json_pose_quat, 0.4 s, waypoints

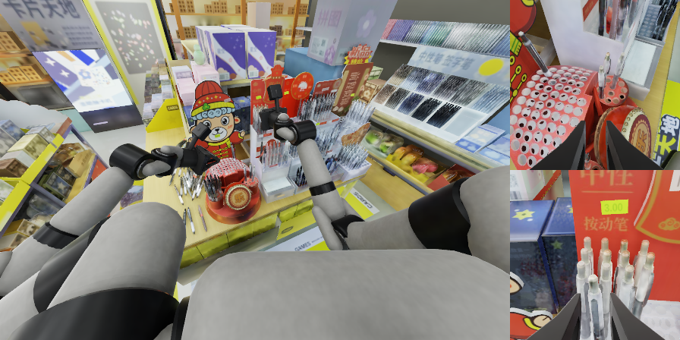R 671 14 384, 89 40 -21, 41 -91 -1, 19. L 490 185 303, 57 -60 -56, -73 -68 0, 14. Base. Camera 64 63 676, 71 -3 -71, -2 -100 2
{"right": {"position": [0.671, 0.014, 0.384], "rotation": [0.135, -0.761, -0.162, -0.614], "gripper": 0.019}, "left": {"position": [0.490, 0.185, 0.303], "rotation": [0.186, 0.809, -0.352, 0.433], "gripper": 0.014}, "base": [0.000, 0.000, 0.000]}

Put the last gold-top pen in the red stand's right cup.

{"right": {"position": [0.686, 0.020, 0.384], "rotation": [0.133, -0.761, -0.160, -0.615], "gripper": 0.020}, "left": {"rotation": [0.185, 0.809, -0.352, 0.433], "gripper": 0.015}}
